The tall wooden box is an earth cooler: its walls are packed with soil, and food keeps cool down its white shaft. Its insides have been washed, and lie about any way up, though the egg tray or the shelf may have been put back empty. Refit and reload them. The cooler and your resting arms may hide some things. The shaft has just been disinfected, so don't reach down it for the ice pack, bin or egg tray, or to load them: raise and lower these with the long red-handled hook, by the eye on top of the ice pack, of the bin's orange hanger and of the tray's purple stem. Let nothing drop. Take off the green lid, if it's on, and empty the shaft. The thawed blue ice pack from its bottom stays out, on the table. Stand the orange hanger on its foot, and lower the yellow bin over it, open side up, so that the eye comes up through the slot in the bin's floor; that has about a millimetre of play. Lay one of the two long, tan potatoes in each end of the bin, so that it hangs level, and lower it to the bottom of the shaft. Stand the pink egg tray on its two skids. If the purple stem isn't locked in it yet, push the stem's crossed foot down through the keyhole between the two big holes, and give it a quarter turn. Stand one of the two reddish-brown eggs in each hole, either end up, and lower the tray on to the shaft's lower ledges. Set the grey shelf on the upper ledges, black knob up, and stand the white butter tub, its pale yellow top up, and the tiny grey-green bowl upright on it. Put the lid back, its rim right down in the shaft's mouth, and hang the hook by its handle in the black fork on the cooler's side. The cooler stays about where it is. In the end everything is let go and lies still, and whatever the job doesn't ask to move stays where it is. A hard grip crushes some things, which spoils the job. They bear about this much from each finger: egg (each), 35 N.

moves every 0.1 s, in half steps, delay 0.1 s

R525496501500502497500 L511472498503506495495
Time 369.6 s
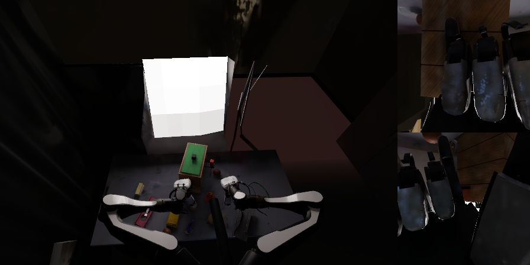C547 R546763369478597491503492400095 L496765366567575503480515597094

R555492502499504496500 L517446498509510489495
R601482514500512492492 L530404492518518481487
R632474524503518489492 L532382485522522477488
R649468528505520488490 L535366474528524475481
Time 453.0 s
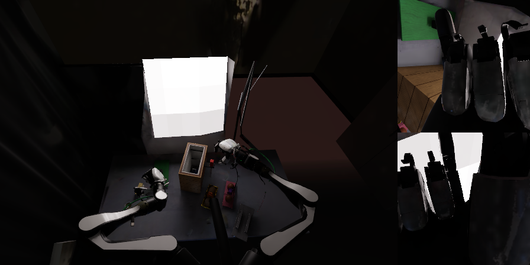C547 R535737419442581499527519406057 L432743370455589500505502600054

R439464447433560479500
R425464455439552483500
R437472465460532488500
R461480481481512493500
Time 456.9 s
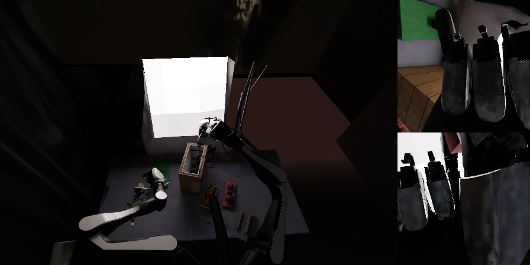C547 R503689409448585488496483402021 L432743370455589500505502600054

R473564508499498499490
R503568506
R510544502
R504522502
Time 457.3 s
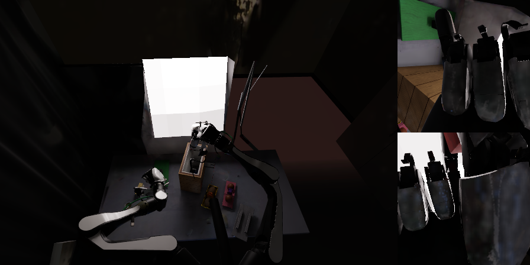C547 R497700411449585486497482402021 L432743370455589500505502600054

R499504501
hold
hold
hold
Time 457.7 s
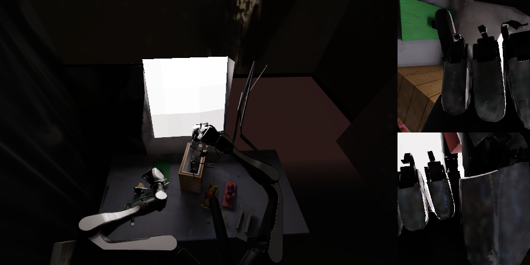C547 R497701411449585486497482402021 L432743370455589500505502600054

hold
R501520501500498500490
R503540503500496500490
R504574502
R507596502
R506612500
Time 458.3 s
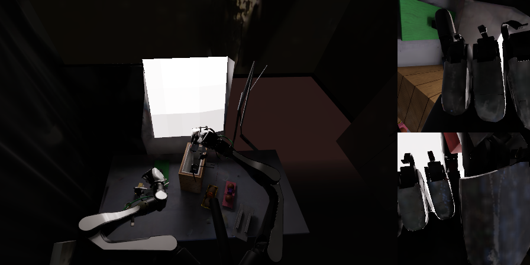C547 R496710411449585486499483402021 L432743370455589500505502600054

R504614499
R504606499
R506596500
R504564507
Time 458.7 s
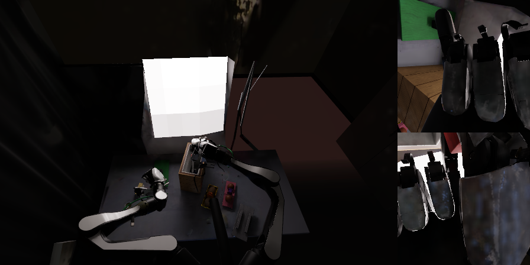C547 R496731411449585485499482402021 L432743370455589500505502600054

R502536511
R500512521
R503506527
R504496526
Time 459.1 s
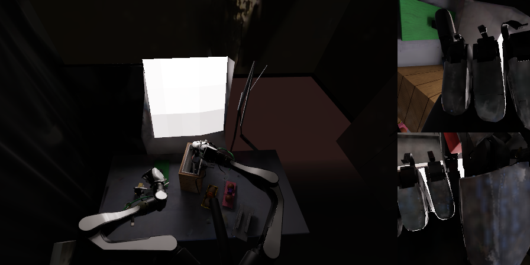C547 R498738414450585485499482402021 L432743370455589500505502600054

R499488523
R496478514
R498470507
R499456501
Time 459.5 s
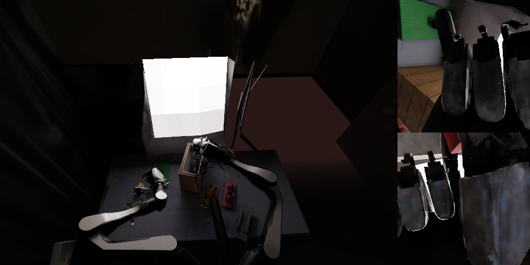C547 R499736418450585486499482402021 L432743370455589500505502600054

R497446500
R497424503
R494408503
R493402501
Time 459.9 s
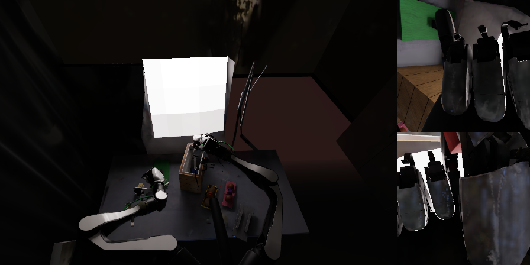C547 R499726417451586485499481402020 L432743370455589500505502600054

R493402501
R494404500
R496402501
R494402500
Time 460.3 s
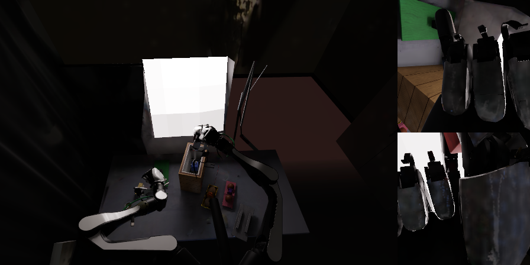C547 R499709417451586485499482402020 L432743370455589500505502600054

R493402501
R493412501
R494422500
R494452500
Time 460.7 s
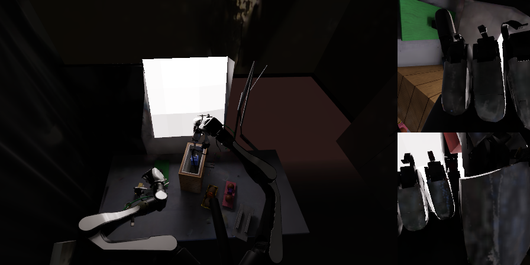C547 R499693418451586485498482402020 L432743370455589500505502600054

R496478498
R496494498
R497496500
R497496500
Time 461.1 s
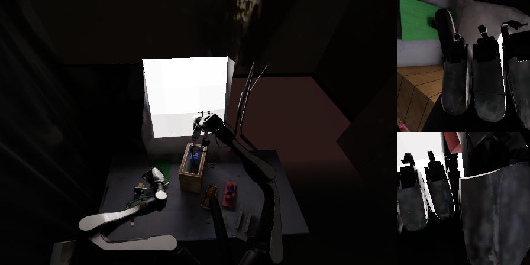C547 R499689418450585485498482402020 L432743370455589500505502600054

R497494500
R496496498
R497496500
hold
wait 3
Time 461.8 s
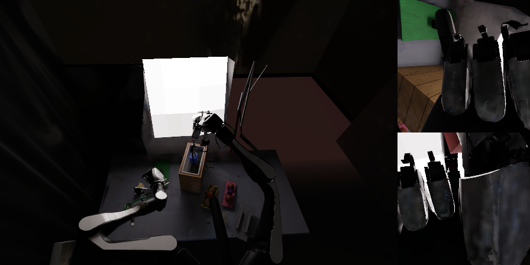C547 R498688418450585485498482402020 L432743370455589500505502600054

hold
R500478500 L480502499500490494500
R500458500 L460504498502482490500
R495430491500498500490 L431500498504472486500
R492414483 L414496497504466483500
R483446445499494501490 L420492494507468483500
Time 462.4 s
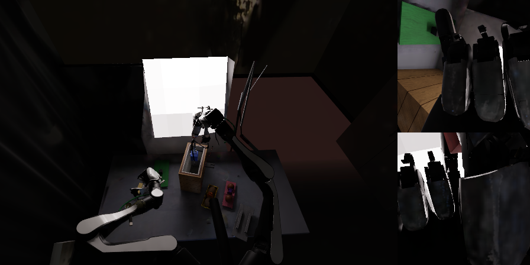C547 R499680417451586485499482402020 L426745369464593495494503600054

R472486412500488503490 L434490498509474489500
R469518391500482497490 L463492498504486496500
R472528385499482496490 L483496499
R475524388500484497490
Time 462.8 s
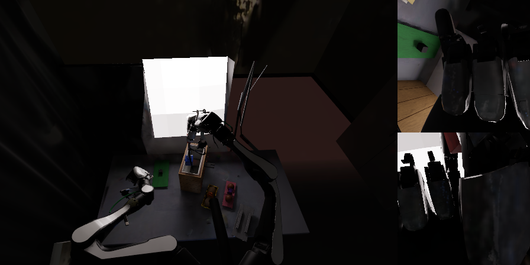C547 R492676400450585481507482402020 L415743368471595494478500598054

R475520391502484496490
R470528395503482497490
R464536398503478497490
R468556408502474496490
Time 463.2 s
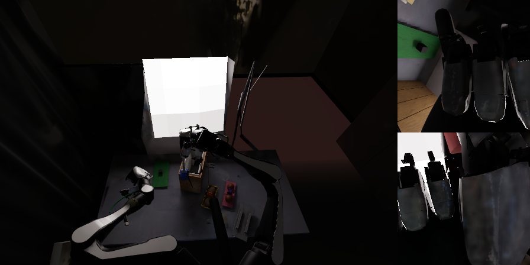C547 R485680380453585476517483403020 L415743368471595494478499598054

R470574416502470496490
R478592434500468497490
R483602445499468499490
R489610461499466499490
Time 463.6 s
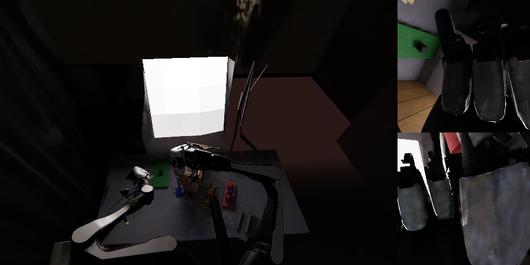C547 R479693364460586468537483409020 L415743368471595494478499598054

R492614473500466500490
R491616481500468500490
R489614485499468499490
R491602490497478500490
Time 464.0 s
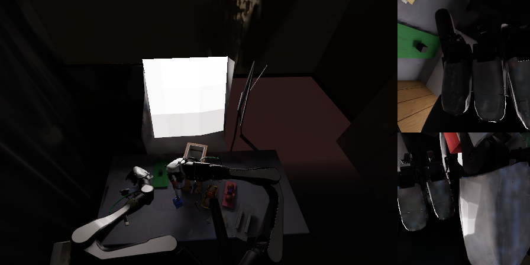C547 R476715358469586459558483420020 L415743368471595494478499598054

R495590494497488503490
R501574499
R506566500
R505550503
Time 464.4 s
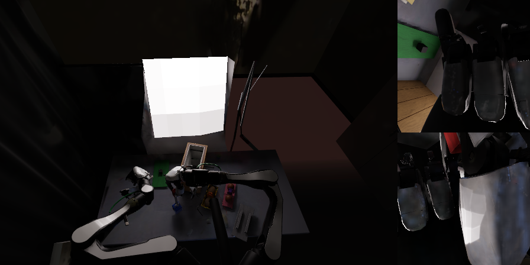C547 R475731357472585456564483425020 L415743368471595494478499598054

R504540502
R504534502
R504532502
R507524502
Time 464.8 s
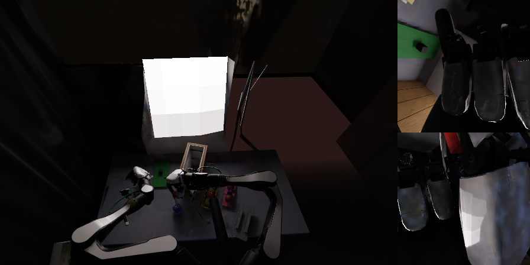C547 R474737357471585456565484426020 L415743368471595494478499598054

R507514502
R506508500
R504506502
R504506502
R506506500
R504504502
R504504502
hold
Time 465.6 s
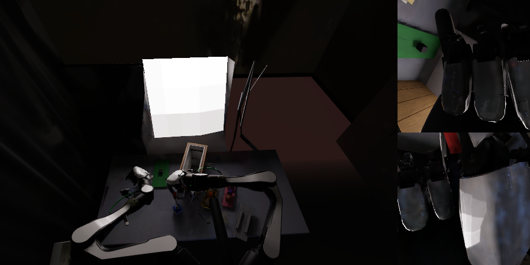C547 R475739357472585456565483426020 L415743368471595494478499598054

hold
hold
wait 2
R511500488
R520500474
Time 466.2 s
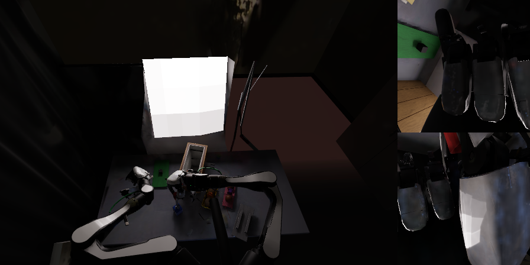C547 R475739357472585456564483425020 L415743368471595494478499598055

R523500466
R523500466
R533484492
R544468517
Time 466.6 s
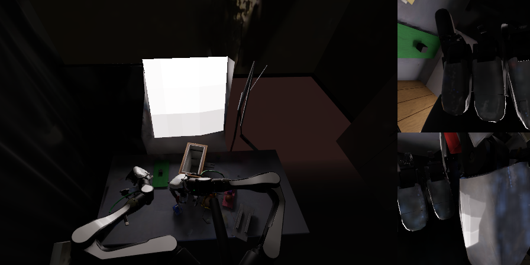C547 R480739352472585456565482426020 L415743368471595494478499598055

R564456539501518501490
R581452548500534503490
R594462539500554500490
R595470531500572500490
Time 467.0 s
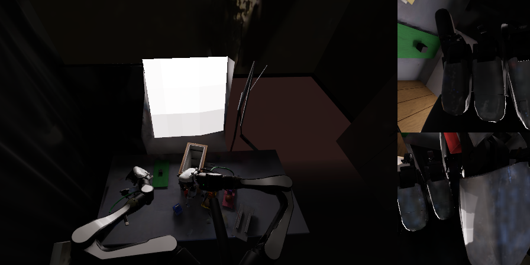C547 R492732358465585460553483417020 L415743368471595494478499598055

R596474524503574497490
R597474521503574497490
R595480525503574497490
R593488526503572497490
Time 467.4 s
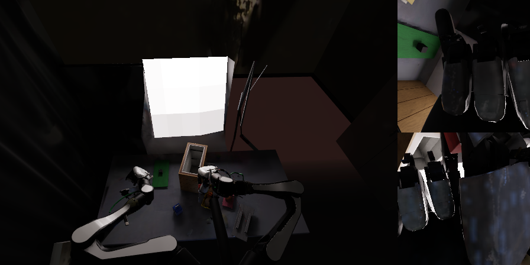C547 R510727364449584482504482402020 L415743368471595494478500598055

R563526522502544496490
R533560516500518497490
R516568518
R516560524
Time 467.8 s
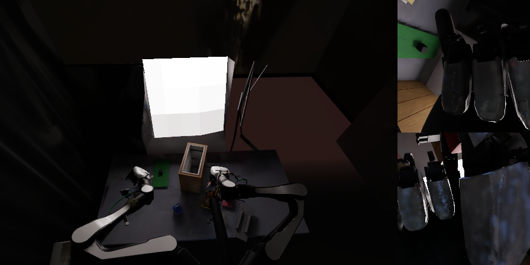C547 R520732368447585497478483404020 L415743368471595494478500598055

R511532525
R509514519
R502502509
R500500506
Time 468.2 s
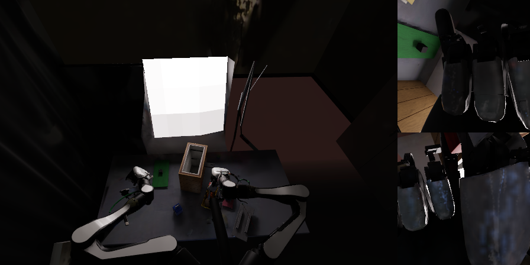C547 R522738371447585497478482404020 L415743368471595494478500598055

hold
hold
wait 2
R503504506500500497490
R505510512500498497490
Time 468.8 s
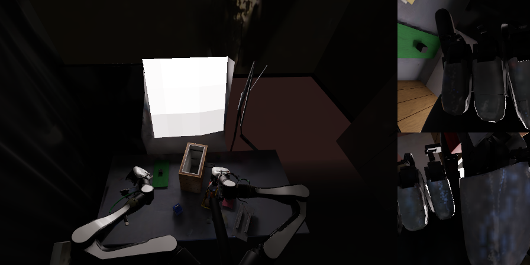C547 R522738372447585497478483404020 L415743368471595494478500598055

R506508519
R506504522
R507494523
R507488523
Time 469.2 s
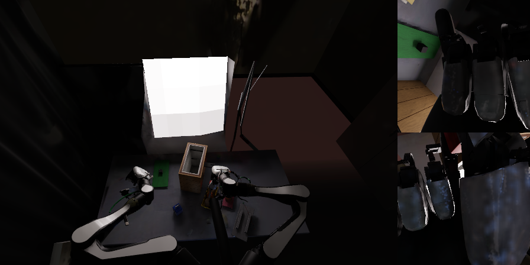C547 R523740375449586496479483404020 L415743368471595494478500598055

R505480517
R504478510
R500474503
R496470498
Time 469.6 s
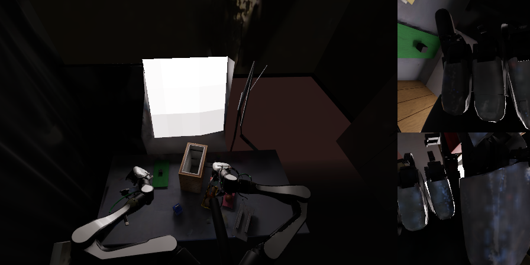C547 R524736378449586496479483404020 L415743368471595494478500598055

R496464498
R496454504
R493466507
R491480505
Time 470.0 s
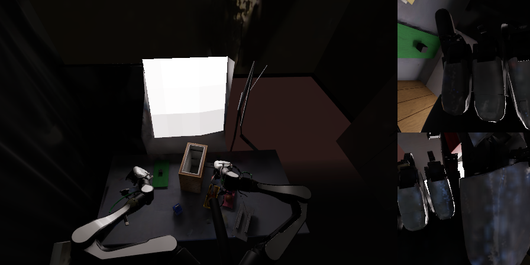C547 R525731377450586496477482404020 L415743368471595494478500598055

R494492503
R494492503
R494492503
R494492503
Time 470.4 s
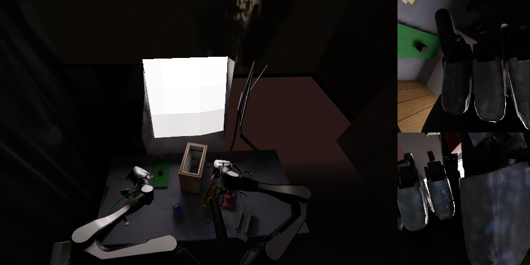C547 R525730377449586496477482404020 L415743368471595494478500598055

R497494503
R497496503
hold
hold
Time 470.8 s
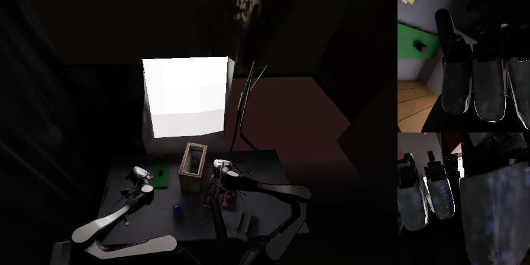C547 R525730378449586496477482404020 L415743368471595494478500598055

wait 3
R499480501
R499458501500498500490
R498426507500492500490
R498408513500488500490
R495392518500486503490
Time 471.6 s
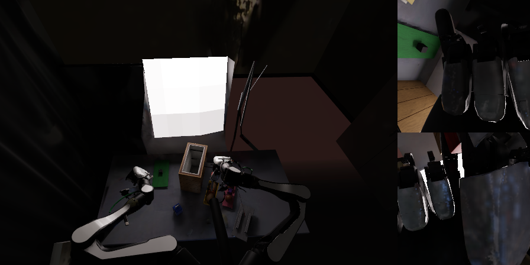C547 R525720378450587494482483403020 L415743368471595494478500598055

R492384521500484506490
R490382522498484504490
R490384525498486504490
R483386532500486503490
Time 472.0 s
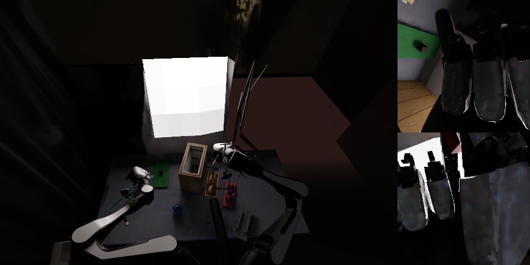C547 R524699382451586488493483402020 L415743368471595494478500598055

R475388538498484504490
R460410557498488504490
R447430572498492504490
R433470584500498503490
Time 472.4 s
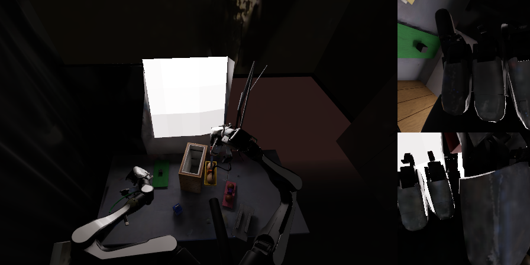C547 R520680391452586484502483402020 L415743368471595494478500598055

R427496590500504503490
R422504589499510501490
R420494588497514500490
R424490565499516501490
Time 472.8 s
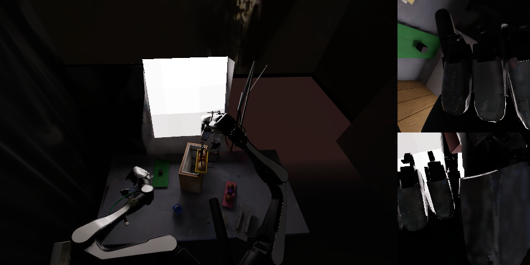C547 R508678409451586486497482402020 L415743368471595494478500598055

R428494543500516503490
R455524516500508500490
R479552500
R495560494
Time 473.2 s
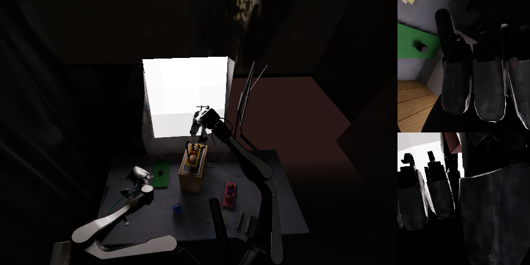C547 R497680416449586491489483402020 L415743368471595494478500598055

R508556500
R508534503
R504518502
R500506500
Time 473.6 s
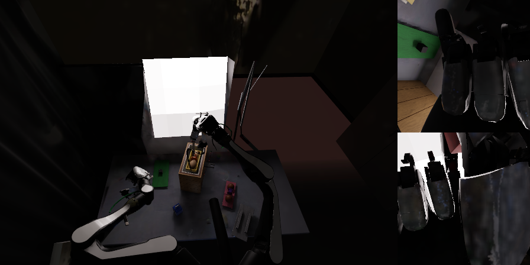C547 R498689416450586490488482402020 L415743368471595494478500598055

R496500498
R495500497
R495500497
R496500498
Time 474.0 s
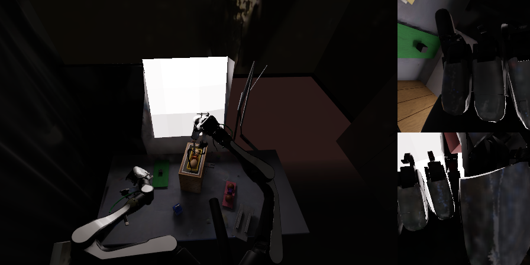C547 R498689417450586491488483402020 L415743368471595494478500598055

hold
hold
hold
hold
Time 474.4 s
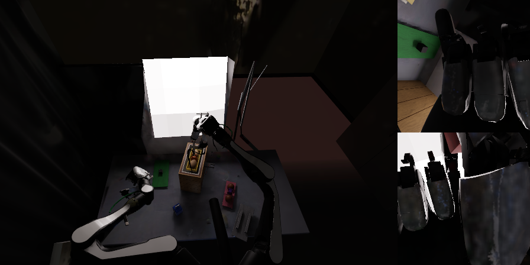C547 R498689416450586490489483402020 L415743368471595494478500598055

hold
R500514503
R501530507
R503554506
R503570503
R507580502
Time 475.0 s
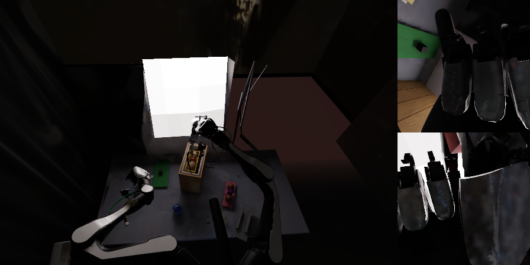C547 R496696416449586490490483402020 L415743368471595494478500598055

R508580500
R506578500
R504576502
R504576502
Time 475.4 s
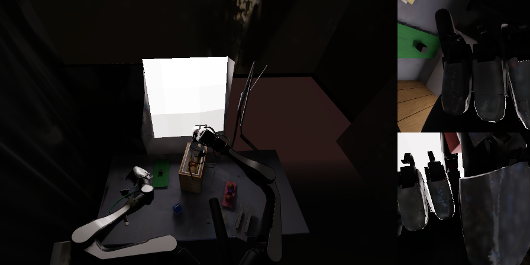C547 R496711417449586490490482402020 L415743368471595494478500598055

R506576500
R506576500
R506578500
R507566502
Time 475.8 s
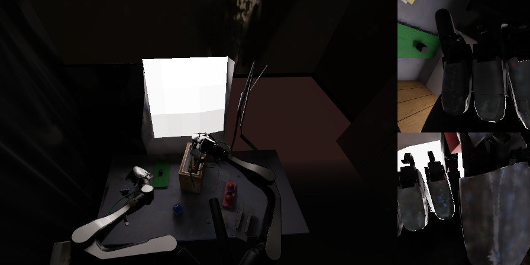C547 R496725417449586490490482402020 L415743368471595494478500598055

R507552502
R504536502
R503528503
R504514502
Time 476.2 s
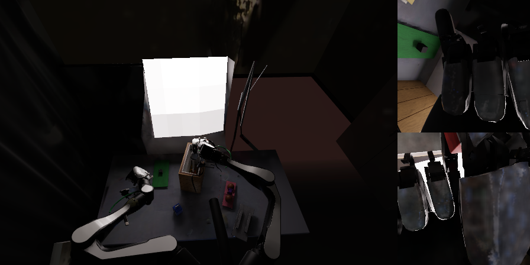C547 R496734417449586490490483402020 L415743368471595494478500598055

R507512502
R507510499
R507510499
R507510499
R507508499
R507508499
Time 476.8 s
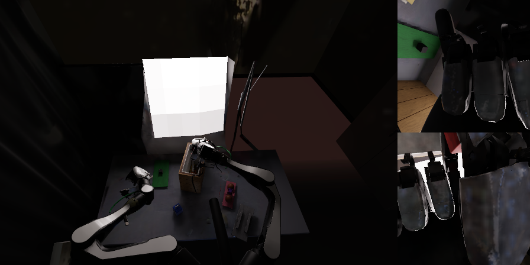C547 R496735417449586490491483402020 L415743368471595494478500598055

R504506499
R503504500
hold
hold
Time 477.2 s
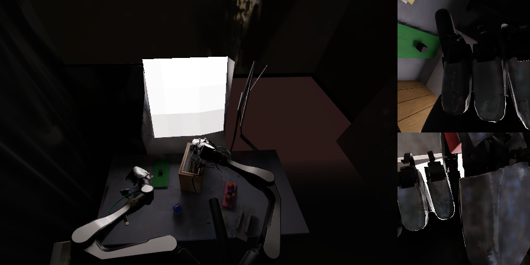C547 R497736417450586490490483402020 L415743368471595494478500598055

hold
R499506496
R498512491
R497510481
R497506473
R496494471
